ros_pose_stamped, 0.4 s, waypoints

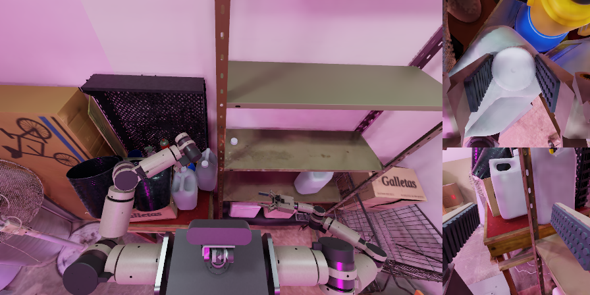R 325 -227 206, 23 97 -9, 95 -24 -18, 66. L 459 203 289, 14 15 -98, 71 -70 0, 38. Camera -69 10 1147, 62 -2 -78, 1 -100 3
right_pose: {position: {x: 0.3253, y: -0.2265, z: 0.2064}, orientation: {x: -0.619, y: -0.403, z: -0.488, w: 0.465}}
right_gripper: {position: 0.0655}
left_pose: {position: {x: 0.4595, y: 0.2034, z: 0.2892}, orientation: {x: -0.918, y: -0.382, z: -0.095, w: 0.040}}
left_gripper: {position: 0.0385}

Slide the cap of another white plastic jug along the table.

right_pose: {position: {x: 0.3263, y: -0.1691, z: 0.2199}, orientation: {x: -0.624, y: -0.401, z: -0.503, w: 0.444}}
right_gripper: {position: 0.0659}
left_pose: {position: {x: 0.4091, y: 0.1825, z: 0.2891}, orientation: {x: -0.907, y: -0.407, z: -0.097, w: 0.041}}
left_gripper: {position: 0.0000}
